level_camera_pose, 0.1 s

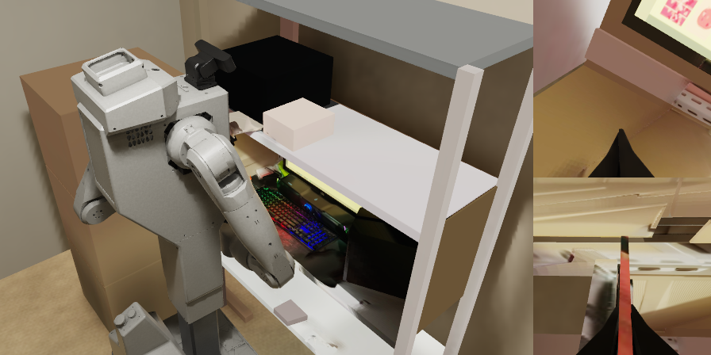R -209 1297 1699, -21 2 98, 0 -100 2, 8. L -115 990 1802, 75 -12 65, 40 87 -29, 0. Camera 1307, 0 56 83, 100 0 0
R448824675479502598500400502008 L471748701575488565540587471000

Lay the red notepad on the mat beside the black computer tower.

R450817673479501598500400501000
